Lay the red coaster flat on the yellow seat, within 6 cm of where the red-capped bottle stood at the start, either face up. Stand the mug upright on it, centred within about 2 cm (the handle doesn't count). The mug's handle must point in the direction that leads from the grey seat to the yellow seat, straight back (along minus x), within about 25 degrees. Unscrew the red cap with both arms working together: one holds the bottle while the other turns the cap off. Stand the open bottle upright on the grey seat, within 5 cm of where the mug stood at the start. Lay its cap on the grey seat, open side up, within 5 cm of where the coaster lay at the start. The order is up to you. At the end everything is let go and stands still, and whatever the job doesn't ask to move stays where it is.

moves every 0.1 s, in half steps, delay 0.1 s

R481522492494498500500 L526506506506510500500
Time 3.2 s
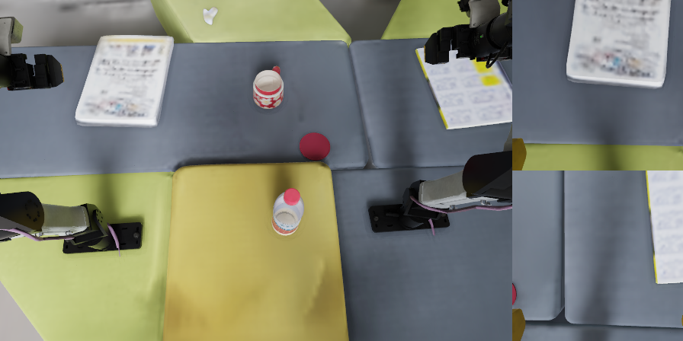C568 R601646377497589546600499507094 L379643360498586550600499507095

R461544485490496497500 L553510510510518499500
R434574475482492497500 L593516520518532499500
R420582469482494495500 L618512528528540498500
R416588469482496495500 L636514531536546497500
R418590471482498495500 L644514532541548493500
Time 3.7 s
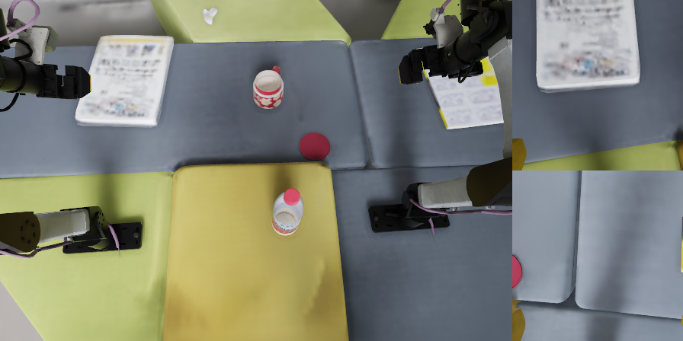C568 R589660372495594533599499516094 L395649360509584553599499486095

R418592475482500495500 L644510526541548489500
R418594475482502495500 L643506522541546487500
R414598477480502494500 L623498514537538485500
R414602477478502494500 L608494509535530485500
R412604477478502494500 L602494500534528483500
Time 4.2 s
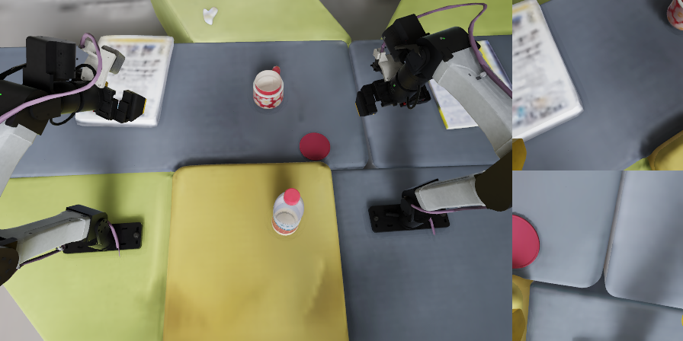C568 R571680364498599516597498524094 L423657360532574559588499453095

R410602477480502494500 L607496491532530481500
R408600476482502497500 L619504474532536479500
R404600474484502499500 L629508462532540477500
R406590476488504501500 L624506456530538474500
R408582476492504501500 L612498457528534472500
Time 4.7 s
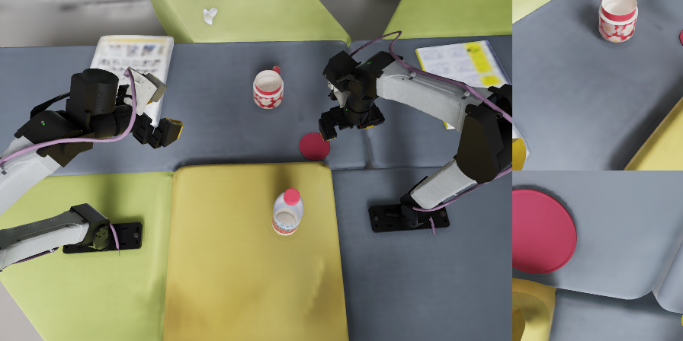C568 R552702358504600503595496530094 L446665351555563554571499429095

R423562484498506504500 L595490462526526472500
R437548485500508504500 L585486461524524472500
R465528491500508502500 L589492445523526468500
R482516495498506500500 L594498429521530466500
R497508494496506500500 L598506410519536463500
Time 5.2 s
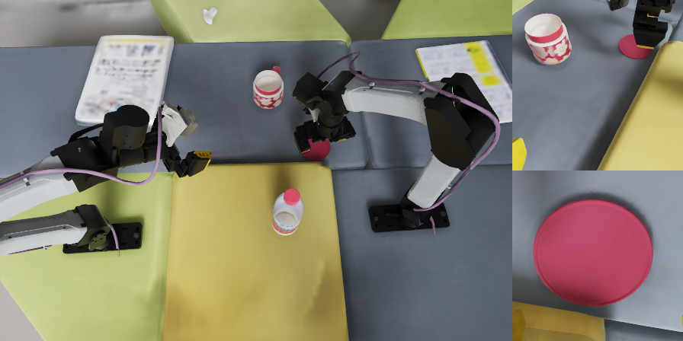C568 R539712356502600502596498529094 L465673338574552544551500414095

R500504494 L599504400519538459500
R501504492 L593506393518538457500
R503504492 L588504387514536457500
R503504492 L579492394512532455500
R503504492 L572480402510528453500
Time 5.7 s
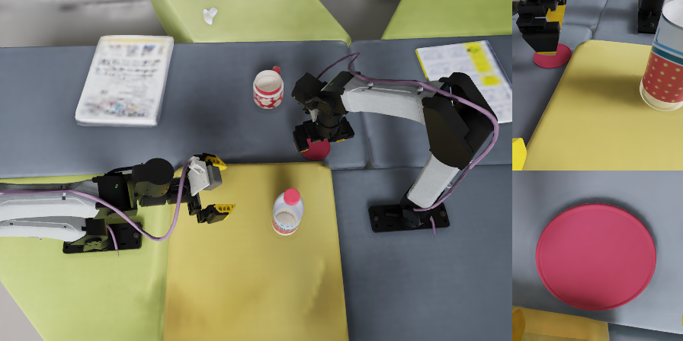C568 R539713356501600502596498527094 L481686313589540520521500402095

R504502494 L558470426508522454500
R504500494 L549464442505516458500
R502500496 L532452473503508464500
L521450490502502472500
L510456501502498478500
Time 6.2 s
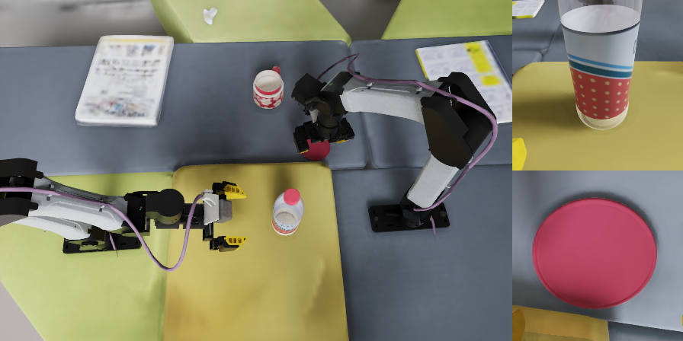C568 R539713355502600500596498527094 L490689298596527506506501400095

L506468500501498486500
L504476500501498490500
L504482500501498492500
L504484500501498492500
L502488500500498494500
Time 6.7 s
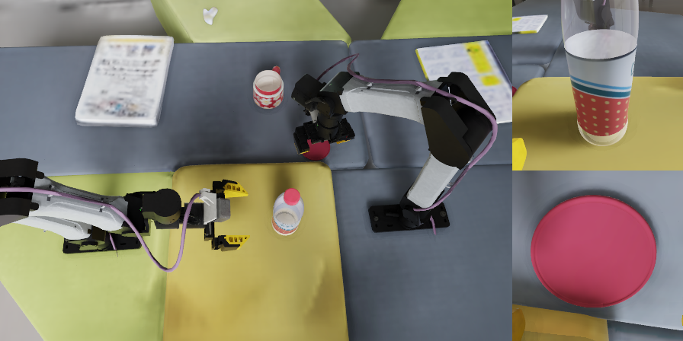C568 R539713355502600500596498527094 L491685298597521507506501400095

L502494502
hold
hold
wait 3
R498516498 L522512500
R497534494 L544520502
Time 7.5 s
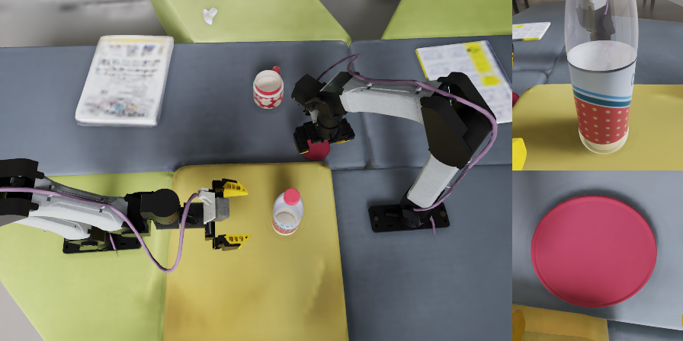C568 R539713355502600500596498527094 L492684299598519507507501400095

R497546492 L568520502
R499552490 L582502503
R498540494 L586486503501502490500
R496528500 L586486505501502490500
R496518502 L576490504501502492500
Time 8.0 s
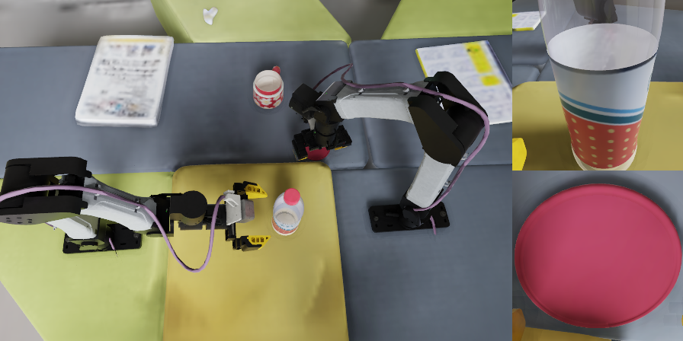C568 R539720353503600499596497528094 L504691299597523507507501400095

R500518502 L568494504500502494500
R502516498 L544494502
R504514496 L526492500
R504510496 L512492499
R504508496 L510492499
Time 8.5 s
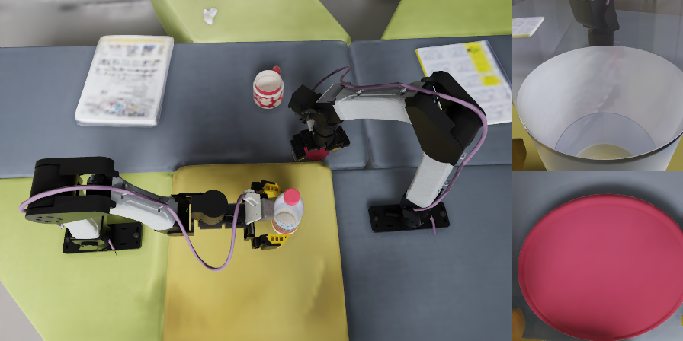C568 R538721354502600500596498528094 L513691300597521507507501400095

R506508497 L510492499
R504506496 L510492499
R504506498 L508494499
R504504498 L504498498
R504504496
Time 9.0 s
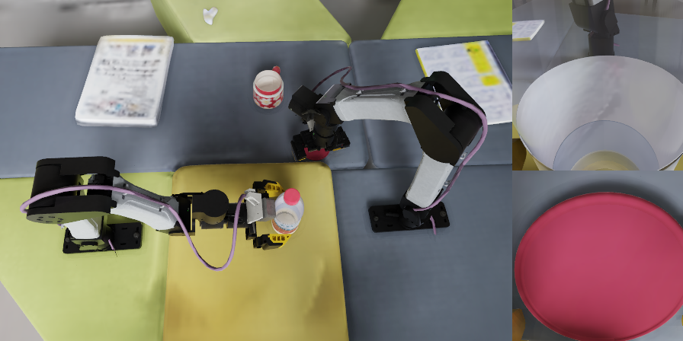C568 R538722354502600500596498527094 L514690300598520507507501400095

R504506496
R504506496
R504504496
R506506497500500498495 L500500498500500500495
R506506497500500498495 L500500498500500500495
R506504497500500498490 L500500500500500500490
R506504497500500498490 L500500500500500500490
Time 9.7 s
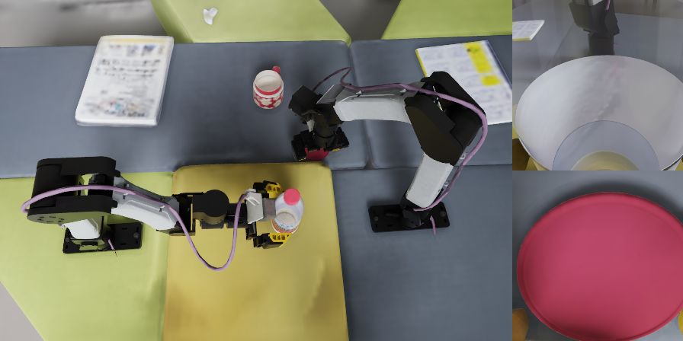C568 R538722354501600500596499527089 L514690300598520507507501400089

R506504497500500498490 L500500500500500500490
R506504497500500498490 L500500500500500500490
R506504497500500498495 L500500500500500500490
R506504497500500498495 L500500500500500500490
R506504497500500498495 L500500500500500500490
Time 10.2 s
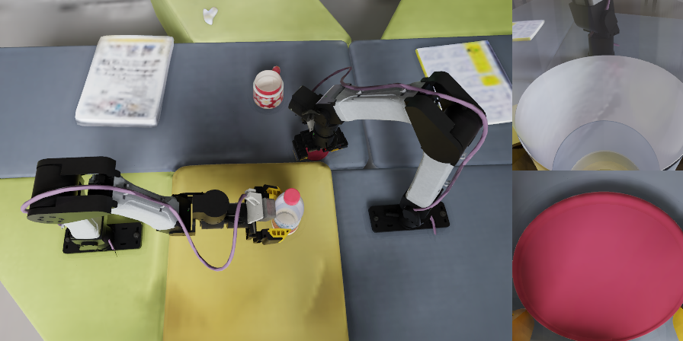C568 R538722354501600500596499527084 L514690300598520507507501400069

R506504497500500498505 L500500500500500500490
R506504497 L500500500500500500490
R506504497 L500500500500500500495
R506504497 L500498500500500500495
R506504497 L492476499500500500495
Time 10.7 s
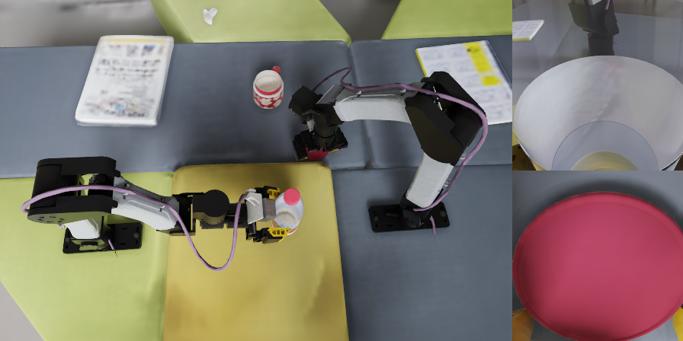C568 R538722354501600500596499527084 L514690300598520507507501400066

R506504497 L484452499500500500505
R506504497 L466432521500494500500
R506504497 L450416544500486498500
R506504497 L437424579501476492500
R506504497 L429450611500468494500
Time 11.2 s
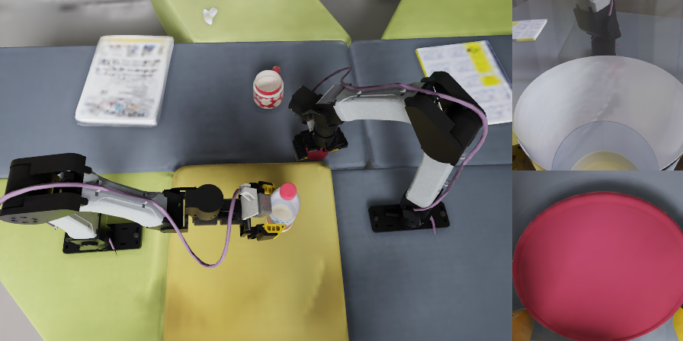C568 R538722354501600500596499527084 L510683302597522509509501400066

R506480495 L426480624500464498500
R507458493498498498500 L426490624500462500500
R498426478500490498500 L426482618500464496500
R489396465502484500500 L428470617503464490500
R472384446504468502500 L428464617505464488500
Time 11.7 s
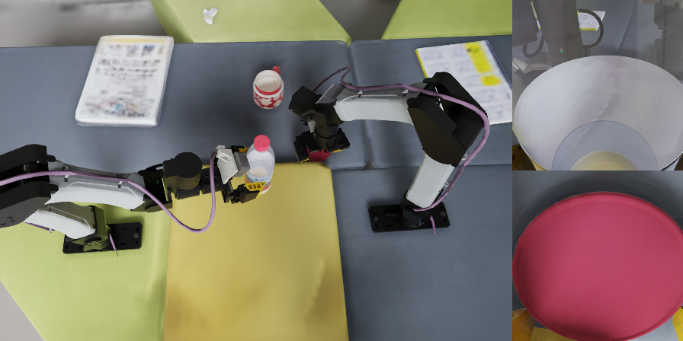C568 R538719351503600498596497529084 L496682327591525533533501406066

R472388429504458502500 L426466614505464488500
R480414422500454498500 L426468614505466490500
R488434427500454498500 L425468612505466490500
R484446422500448498500 L425470610507468491500
R473448412502440500500 L427468606507468491500
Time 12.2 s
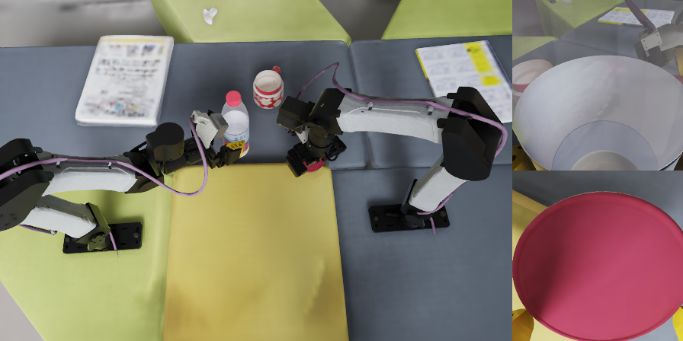C568 R532704337503600500584498554084 L481682353579525556557501418066

R465452407502436504500 L431468609509470491500
R463460409503438506500 L435470611509470491500
R468468419502444506500 L436466615511468489500
R468472425502448506500 L438456617515468489500
R462484421502444506500 L440450616517470487500
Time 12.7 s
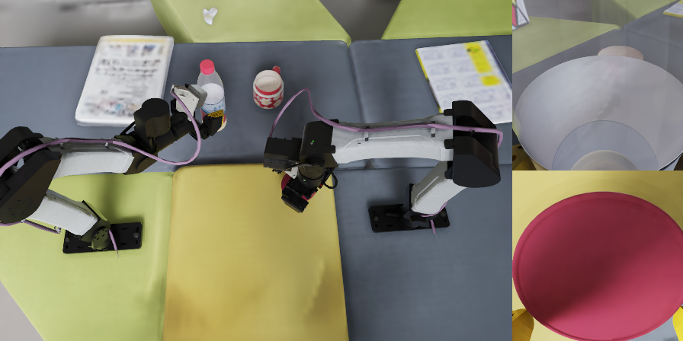C568 R525701316504600500556498583084 L465686374563529572575500434066

R457496410502440504500 L440444616519470488500
R460518421502446502500 L450444598519474488500
R463532437502454504500 L457444581519478490500
R468532469501472508500 L476446550517486489500
R475530486499482508500 L488446529517492491500
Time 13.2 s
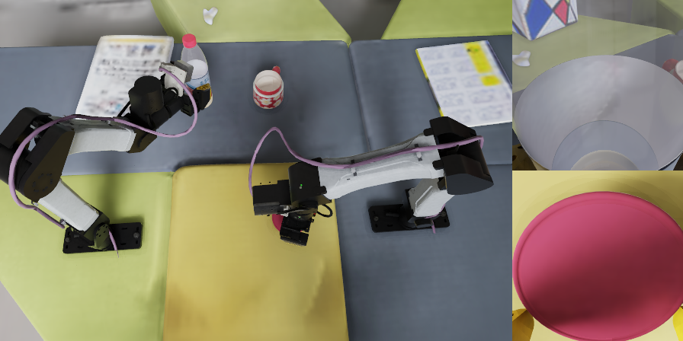C568 R520705299504600501525498597084 L454686393550528582585500447066

R484524497500490506500 L495448518517494491500
R488520501502494506500 L497448516517494491500
R488514501502496506500 L497448516517494491500
R490512501502496504500 L497448516517496491500
R490506501 L499452514515496491500
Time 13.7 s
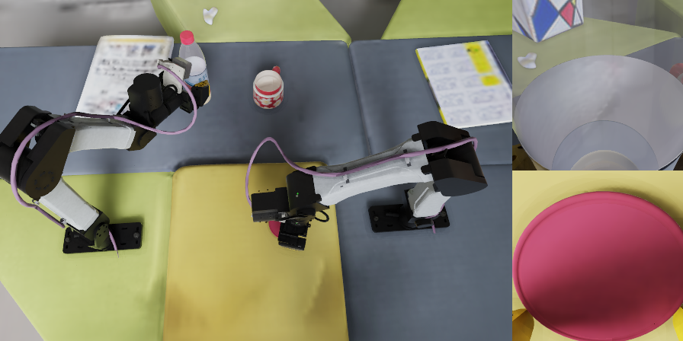C568 R519711298502600501522498598084 L454685394549527583586501449066

R492502501 L497462510513498493500
R494500502 L496474504508498495500
R496500502 L496486502
R496500502 L498492498
R496500502 L498496498
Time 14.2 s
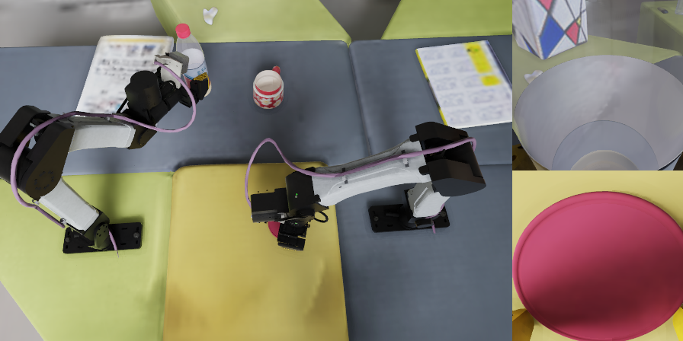C568 R518711298502600501521498598084 L454680396549520585587501450066

hold
hold
hold
hold
L500506498
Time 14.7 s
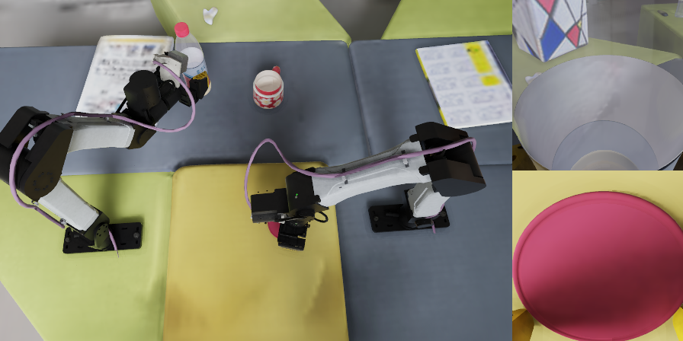C568 R518711298502600502520498598084 L454679396549519585587501450066

L500506498
L500506498
L500506498
L500506498
L500506498
L500506498
L500506498
L500506498
L500506498
L500506498
L500506498
L500506498
L500506498
L500506498
R500498502500500502514 L500504498
R498498502500500502511 L500504498
R500500500500500502508
R498500496
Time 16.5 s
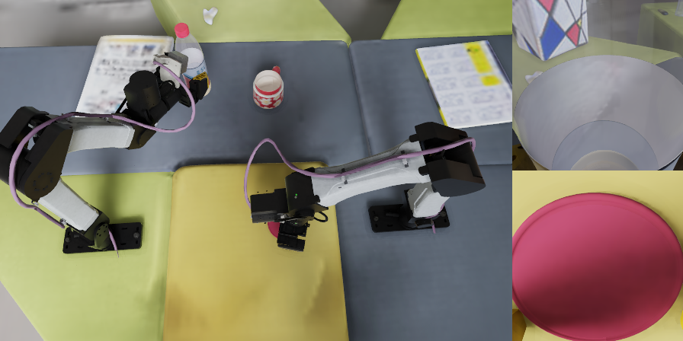C568 R518711299502600504519496598093 L453680396549520585587501450066

R498500494
R498500494
R498476496
R498452498
R496422522496494502500
R498400546496486502500
R507394583498474498500
R517398610500464494500
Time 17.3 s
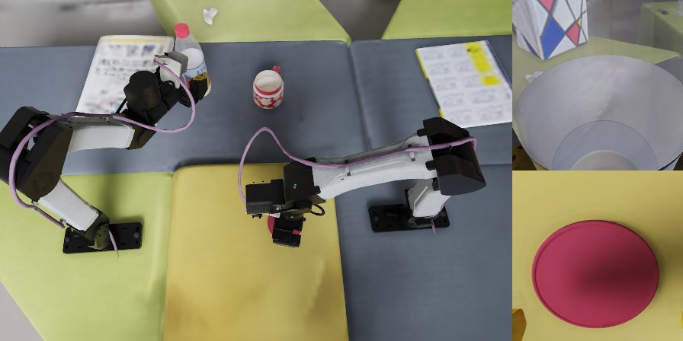C568 R514703302498600502516499599093 L453680396549520585587501450066

R522418618501456490500
R527434615501450490500
R528456599499450488500
R525472584499452486500
R521480590497450486500
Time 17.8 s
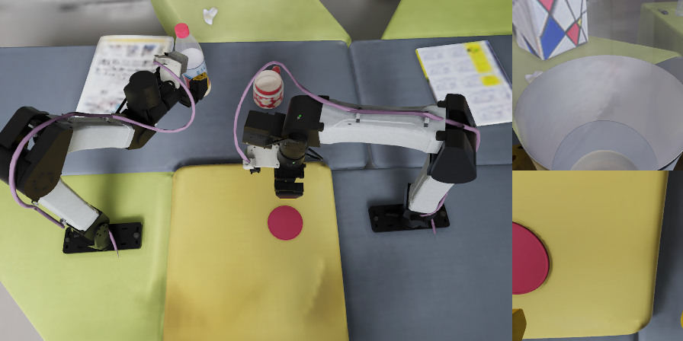C568 R512688326494600503497497600093 L453680396549520585587501450066

R516478602499448486500
R515478616499446490500
R514482618499444490500
R520488602499446490500
R519494586497450490500
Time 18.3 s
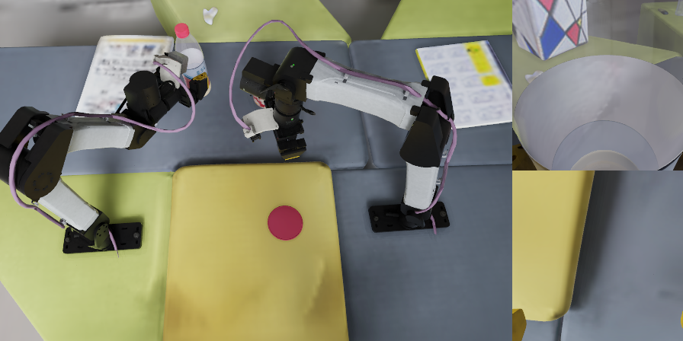C568 R510685350495600504471495596093 L453680396549520585587501450066

R519496584499450490500
R515496591501450492500
R513498611506446495500
R514500624510444497500
R514500620514444499500
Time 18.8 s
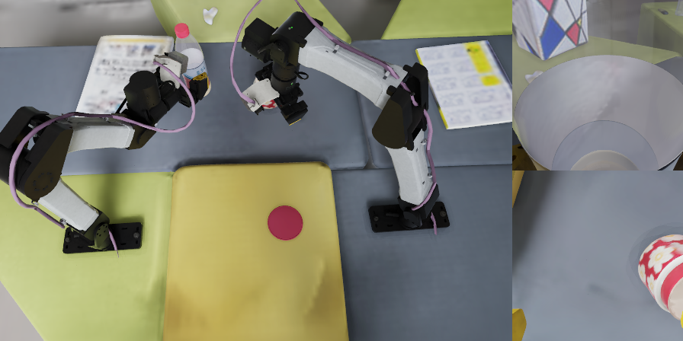C568 R508685370493600507449491585093 L453680396549520585587501450066

R513502609516446501500
R513500583514452501500
R507500565512460501500
R503500534506472500500
R503502512500482498500
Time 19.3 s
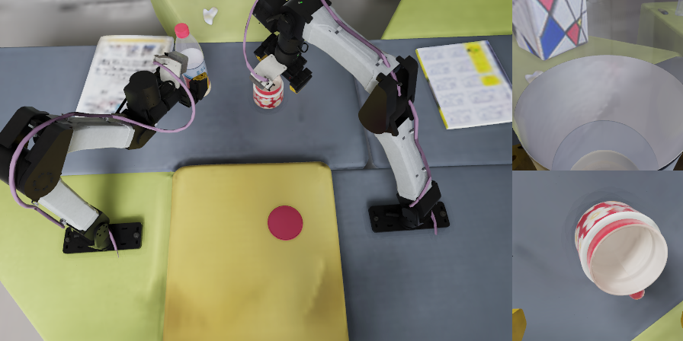C568 R509685393486598516427479565093 L453680396549520585587501450066

R506504498496490498500
R508504495496496498500
R509504493494498498500
R511504493494498498500
R511504493494500498500
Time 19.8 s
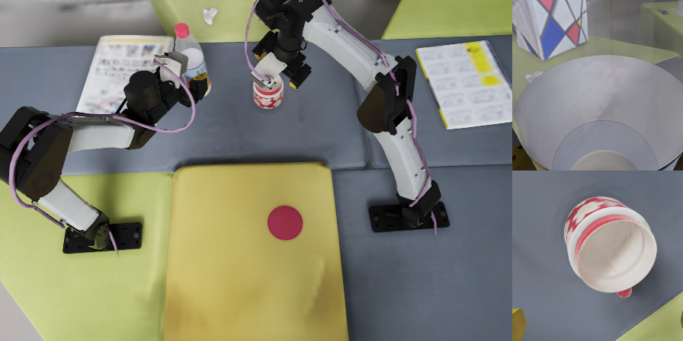C568 R509685395485597517423477560093 L453680396549520585587501450066

R508502495494500498500
R506502495
R504502496
hold
hold
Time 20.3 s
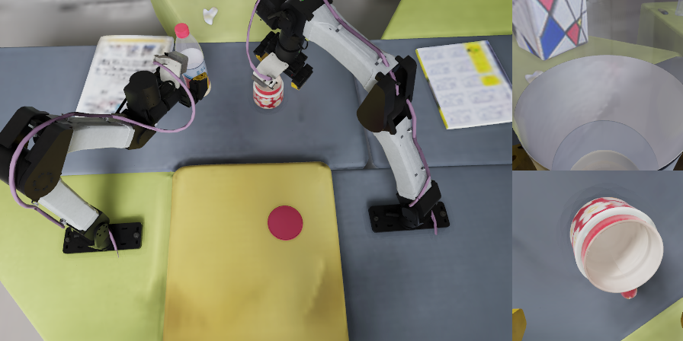C568 R510685394485598515423479560093 L453680396549520585587501450066

hold
hold
hold
hold
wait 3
R500520500498500498460
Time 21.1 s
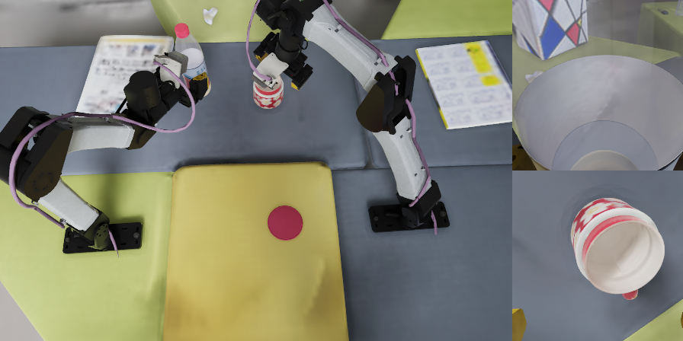C568 R510685394486598515423480560093 L453680396549520585587501450066

R498540502495500494460
R500558502489500489461
R500572502487500487481
R500560500487500487490
R504542496489500489500
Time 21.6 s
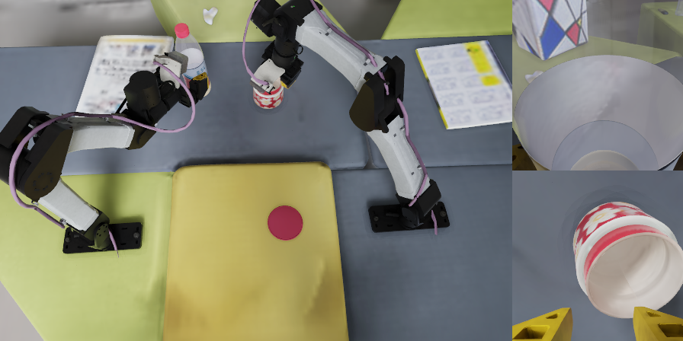C568 R509694395490599510422486561036 L453680396549520585587501450066

R504524496493500493500
R507520493495500494500
R507522493495500494500
R507530493493500493500
R507528493493500493500
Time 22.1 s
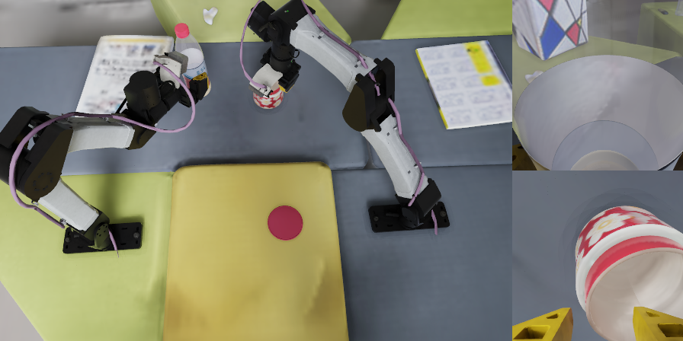C568 R509699395493600507422491562036 L453680396549520585587501450066

R507522493495500494500
R507512493496500496500
R504506494
R504504494
R504504494
R504504494
R504504494
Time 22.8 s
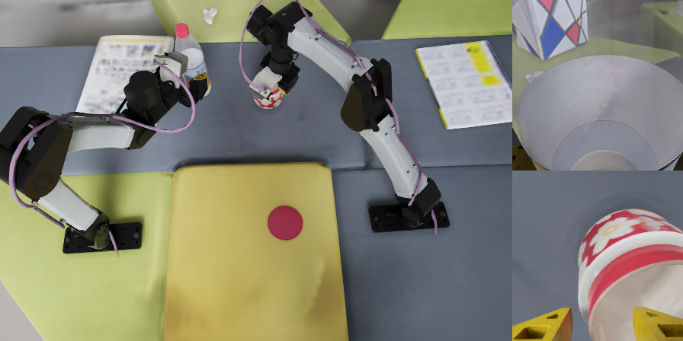C568 R509701395495600505422493562036 L453680396549520585587501450066

R504504496
R504504496
hold
hold
hold
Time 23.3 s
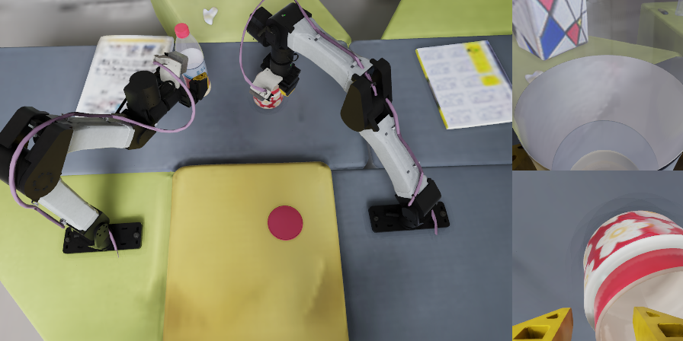C568 R510702394496600503422495562036 L453680396549520585587501450066

R498496500
R498496500
R498496502500500500464 L500500500500500500490
R498496502500500500464
R498496502502500500486
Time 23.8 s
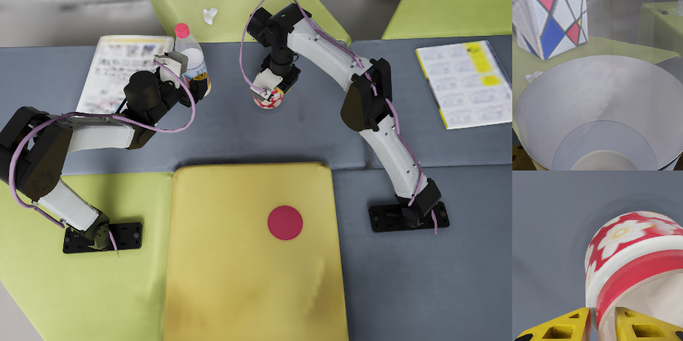C568 R510703394497600503421496562010 L453680396549520585587501450066

R496494504504500502495
R496494506504500502495
R496494506504500502495
R504470498506502504495
R509448489507502507495
R508428471507516509495
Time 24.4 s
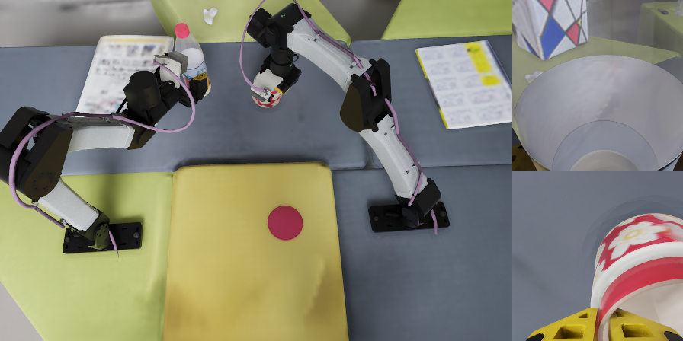C568 R511703393497600502421497562005 L453680396549520585587501450066

R506408456507530511495
R492396447509550513495
R479392436509562515495
R476406424505572514495
R483422416501578510495
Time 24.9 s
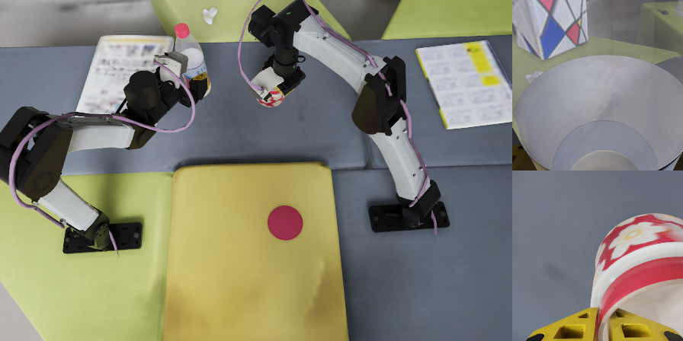C568 R511693385496600504437494578005 L453680396549520585587501450066

R491436415499582508495
R493444419500584506495
R494450421500582506495
R496454423500580504495
R500458430500576504495
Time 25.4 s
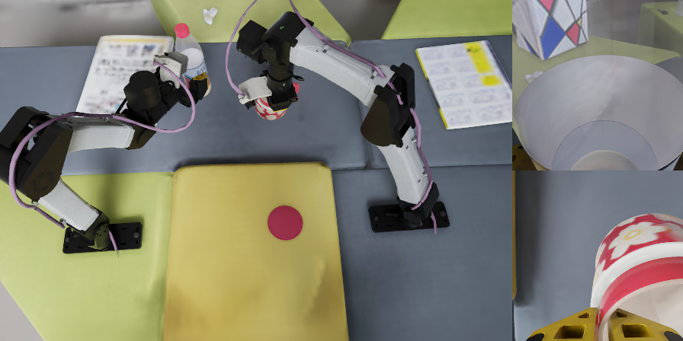C568 R507687369498600503478497597005 L453680396549520585587501450066

R501462434502570504495
R502464430502572502495
R500466424502576502495
R499466418502580504495 L526504502502502504490
R501468414502582504495 L552508502505506508490
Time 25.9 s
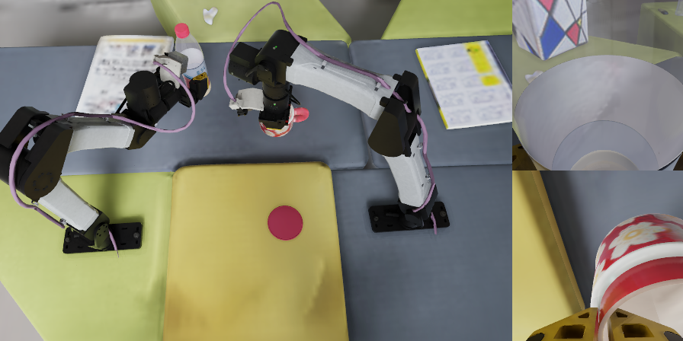C568 R506686355502600501520499598005 L453680396549520585587501450066

R501468416502584504495 L578514506509508511490
R497468417503586506495 L598518510511510513490
R495470417503586506495 L599514514515510515490
R497472415503586506495 L595508516517508515490
R499472416503588506495 L593504520519508514490
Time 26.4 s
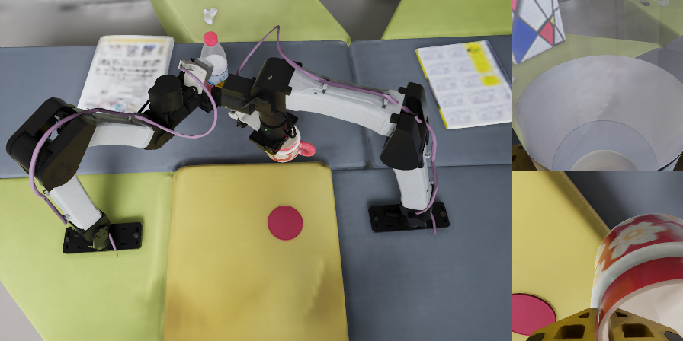C568 R505685338504600500562497579005 L469684394554521581582508443066

R501474416503588506495 L595506518519506514490
R501476418503588506495 L595512516517508515490
R501478418504588504495 L595516514517508515490
R501482418504588504495 L595522514517508517490
R503486416502588504495 L593530514517508517490
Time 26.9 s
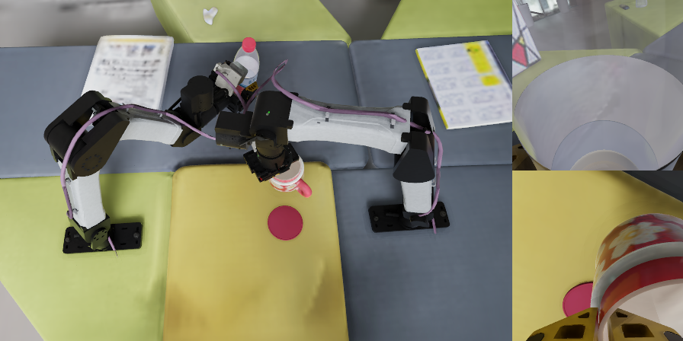C568 R503685321504600500591496541005 L489686395560518578576519438066

R507490418502586504495 L589544513514510519490
R506492422502584504495 L585554511514510519490
R505492436502574504495 L569552510514508519490
R504494448502564504495 L557546509513508517490
R507500468502546504495 L536528507509504511490
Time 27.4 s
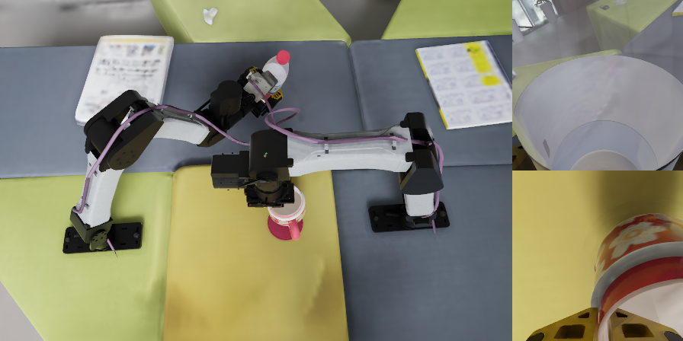C568 R503687305505600500600495497005 L506694396564518574568532434066

R509508483502530504495 L519512510507502507490
R511508493502518504495 L511504509
R508500497502510506495 L509504507
R504492496502506506495 L509504507
R502494496500502506495 L509506507
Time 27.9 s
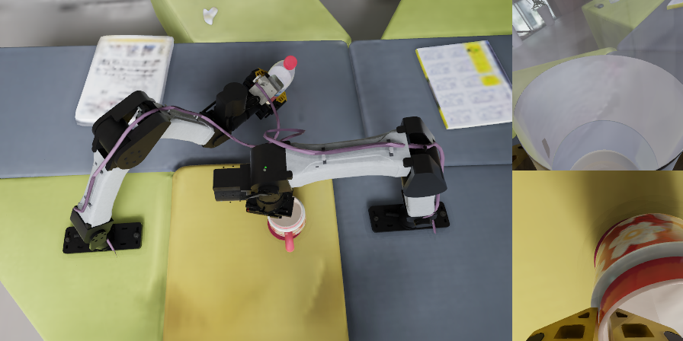C568 R504692303505600500598495481005 L508696396565518574565536433066

R502494496 L507506507
R502492496 L504508502
R502490496 L500508500
R502490496
R502490496
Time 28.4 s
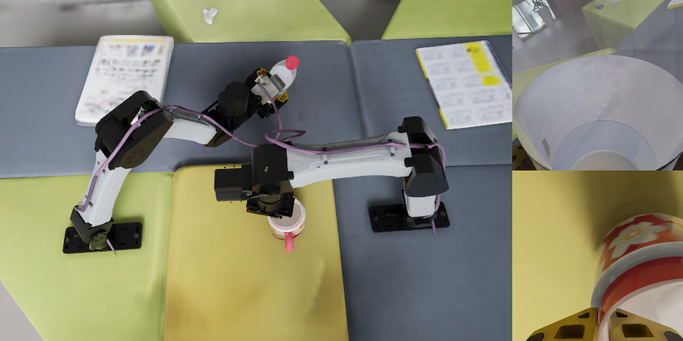C568 R504692303505600500598496480005 L509697397565518574565537434066

R502490496
R502492496
R500492496
R500494496
R502494498
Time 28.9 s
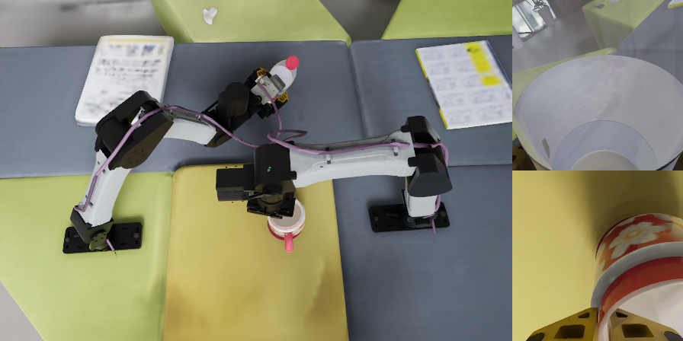C568 R504692303503600500598497480005 L509697397565518574565537434066

R504496498
R504496500
R504496500
R504498500
hold
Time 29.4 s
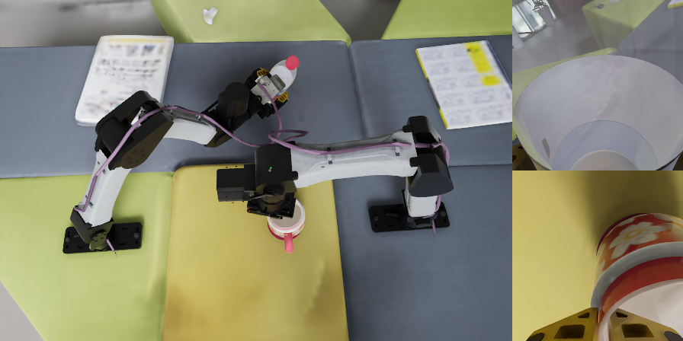C568 R504691302502600500598498480005 L509697397565518574565537434066

hold
hold
hold
hold
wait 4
R498500500500500500531
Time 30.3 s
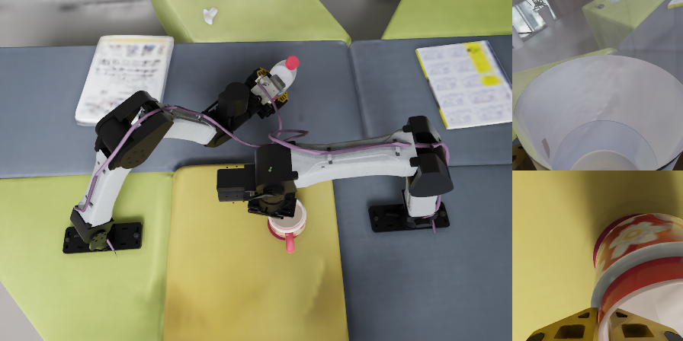C568 R504691302503600500598497480005 L509697397565518574565537434066

R498500500500500500531
R496500502502500500522
R494506502
R494510502
R496510502
